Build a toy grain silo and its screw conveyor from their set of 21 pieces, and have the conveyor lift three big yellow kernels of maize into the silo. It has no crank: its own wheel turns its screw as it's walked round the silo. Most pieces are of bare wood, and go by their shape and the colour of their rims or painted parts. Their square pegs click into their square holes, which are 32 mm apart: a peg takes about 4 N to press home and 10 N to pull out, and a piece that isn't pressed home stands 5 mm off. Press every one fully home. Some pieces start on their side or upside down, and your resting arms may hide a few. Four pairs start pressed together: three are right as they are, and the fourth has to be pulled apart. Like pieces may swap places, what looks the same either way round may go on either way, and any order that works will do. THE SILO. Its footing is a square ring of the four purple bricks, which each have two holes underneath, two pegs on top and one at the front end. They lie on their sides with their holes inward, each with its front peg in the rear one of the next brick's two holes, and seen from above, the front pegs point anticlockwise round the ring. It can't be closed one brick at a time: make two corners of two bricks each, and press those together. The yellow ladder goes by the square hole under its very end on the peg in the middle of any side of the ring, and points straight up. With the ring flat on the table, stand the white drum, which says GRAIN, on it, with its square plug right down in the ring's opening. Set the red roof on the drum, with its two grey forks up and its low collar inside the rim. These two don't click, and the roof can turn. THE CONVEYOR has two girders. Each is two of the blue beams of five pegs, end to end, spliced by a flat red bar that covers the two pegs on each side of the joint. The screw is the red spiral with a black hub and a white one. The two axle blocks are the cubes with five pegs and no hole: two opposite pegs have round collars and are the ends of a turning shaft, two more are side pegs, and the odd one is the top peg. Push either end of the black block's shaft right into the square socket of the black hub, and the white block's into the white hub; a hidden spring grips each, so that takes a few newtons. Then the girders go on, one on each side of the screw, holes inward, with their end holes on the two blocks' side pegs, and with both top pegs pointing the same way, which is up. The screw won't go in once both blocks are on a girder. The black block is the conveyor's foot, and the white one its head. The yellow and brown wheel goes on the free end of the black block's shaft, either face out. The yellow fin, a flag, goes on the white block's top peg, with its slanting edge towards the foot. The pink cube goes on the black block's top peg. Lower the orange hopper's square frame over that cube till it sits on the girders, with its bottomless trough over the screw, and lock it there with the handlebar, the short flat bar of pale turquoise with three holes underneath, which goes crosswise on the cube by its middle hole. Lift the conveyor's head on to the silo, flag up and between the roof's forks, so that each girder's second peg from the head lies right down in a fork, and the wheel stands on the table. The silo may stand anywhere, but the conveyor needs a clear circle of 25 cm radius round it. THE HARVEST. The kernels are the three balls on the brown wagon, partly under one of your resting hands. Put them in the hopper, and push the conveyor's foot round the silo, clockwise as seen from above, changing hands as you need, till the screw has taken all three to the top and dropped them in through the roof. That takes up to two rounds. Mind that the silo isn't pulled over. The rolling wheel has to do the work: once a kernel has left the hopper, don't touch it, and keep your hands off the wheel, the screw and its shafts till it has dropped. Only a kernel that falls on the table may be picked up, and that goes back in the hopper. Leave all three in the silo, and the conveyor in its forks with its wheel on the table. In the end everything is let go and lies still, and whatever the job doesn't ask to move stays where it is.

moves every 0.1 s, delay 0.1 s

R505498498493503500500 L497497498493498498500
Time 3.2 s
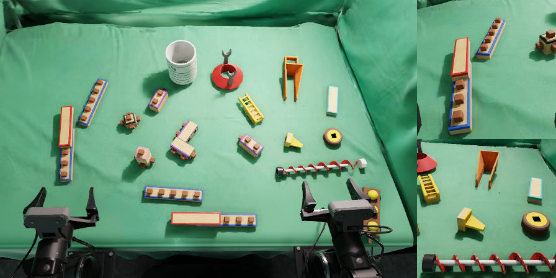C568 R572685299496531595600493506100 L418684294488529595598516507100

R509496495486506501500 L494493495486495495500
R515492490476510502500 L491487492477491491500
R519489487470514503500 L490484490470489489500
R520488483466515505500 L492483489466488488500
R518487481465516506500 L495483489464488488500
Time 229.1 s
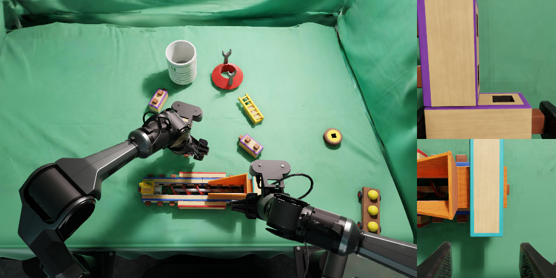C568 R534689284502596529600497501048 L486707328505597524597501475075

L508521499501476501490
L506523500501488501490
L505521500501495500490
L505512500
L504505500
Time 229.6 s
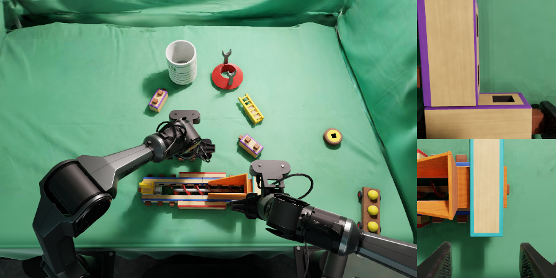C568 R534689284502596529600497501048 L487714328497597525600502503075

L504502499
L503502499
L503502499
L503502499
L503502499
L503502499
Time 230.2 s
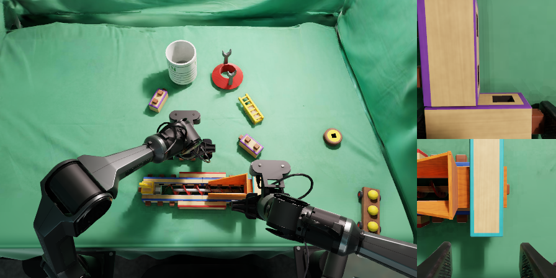C568 R534689284502596529600497501048 L487714328497597526600502503075

L502502499
L502501499
L502502499
L502501499
L501501499
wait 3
L501501499500500500518
L501501499500500500518
L500501499500500500514
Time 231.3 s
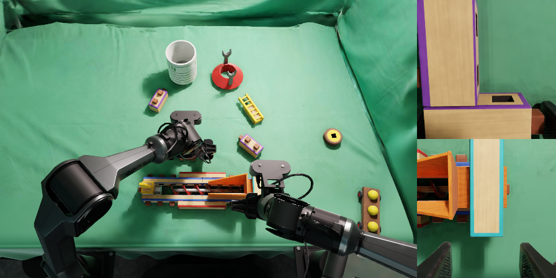C568 R534689284502596529600497501048 L489716328498597526600502501090

L498498501
L497498501
L497498501
R493493509500495500500 L497484497
R485487517499491500500 L496470493
R476484535498483498500 L497455508503504496500
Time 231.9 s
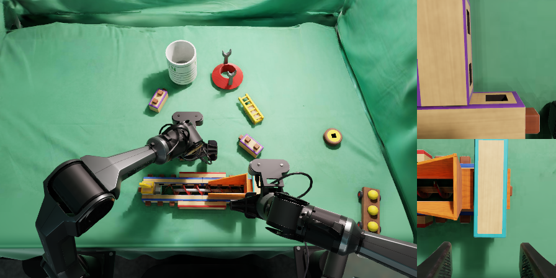C568 R532687285500596529600498503048 L489714327498596526600502501091

R473486549497477495500 L498445523505508493500
R479496560496471493500 L493447547510513490500
R486504566495468492500 L485453562513516490500
R498519565492467491500 L472465568515518493500
R505528564491467492500 L466473570517519495500
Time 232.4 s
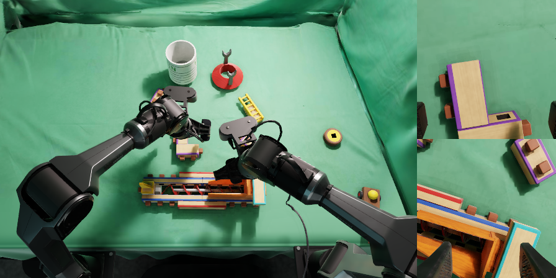C568 R524684306499597523593492537048 L485698341510594534599494487091

R513537556489470493500 L456485563516518499500
R518540549489473495500 L450496557515517502500
R518538537490478498500 L456511544510514504500
R517534529491482499500 L465520534507511505500
R512526519494488500500 L483520524504507503500
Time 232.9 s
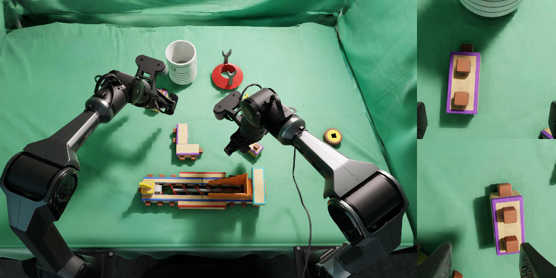C568 R529698327501600507571494570048 L466697362518588544593499464091

R509520513496492500500 L496516519503503501500
R505512507498496501500 L502506513503501499500
R502506505 L502498510504500498500
R500503505 L501493509504500498500
R500503504 L500492507503499499500
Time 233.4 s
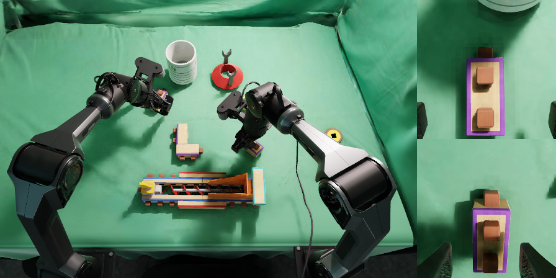C568 R532704330501600502563498577048 L463705366518588544591502459091

R500503504 L499493506
R501503504 L499493506
R501502503 L499494505
R500501502 L499496504
L499497502
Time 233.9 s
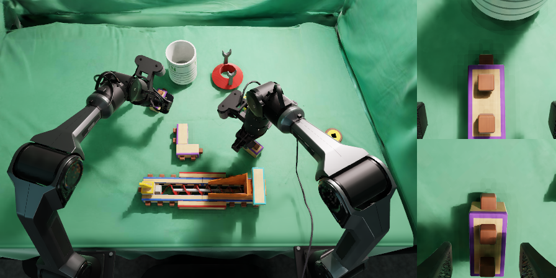C568 R532704331501600502564498577048 L463703367519587546591502460091

L499498501
hold
hold
R500514501 L503510507500500500460
R500528502 L506522514501500500460
